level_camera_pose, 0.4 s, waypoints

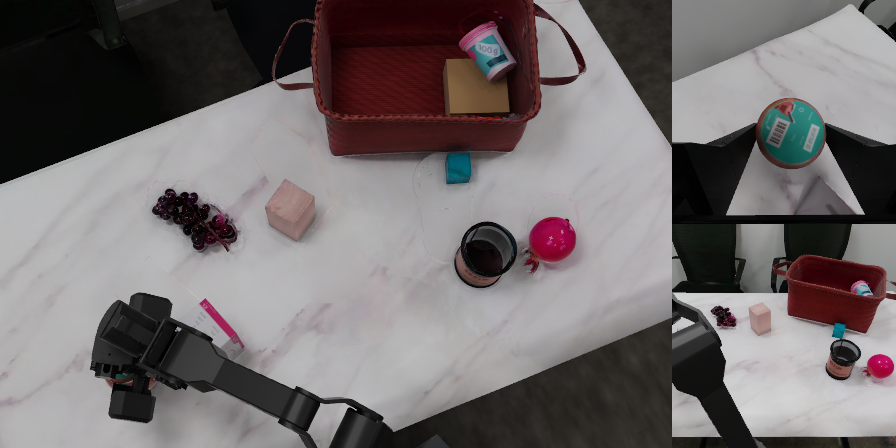R -329 1352 203, -58 81 6, 11 1 99, 70. Camera 1453, 0 95 30, 100 0 0
R418838301442581506511501599070

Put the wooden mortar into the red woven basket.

R423804305439575526540500592029
